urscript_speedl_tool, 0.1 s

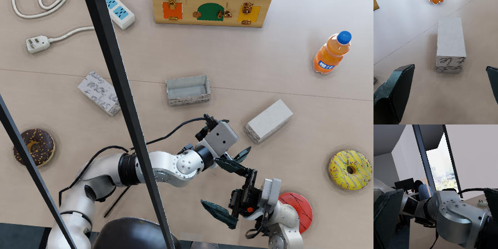R 48 683 98, -82 -43 39, 29 27 92, 82. L 112 810 219, 71 44 54, 61 -1 -79, 74. Camera 917, 0 96 29, 100 0 0

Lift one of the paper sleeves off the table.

speedl(in_tool([0.003, -0.004, -0.005, 0.03, 0.08, 0.00]), a=5) # right
rq_move(0) # right
speedl(in_tool([-0.002, 0.050, 0.074, -0.11, -0.03, 0.04]), a=5) # left
rq_move(26) # left
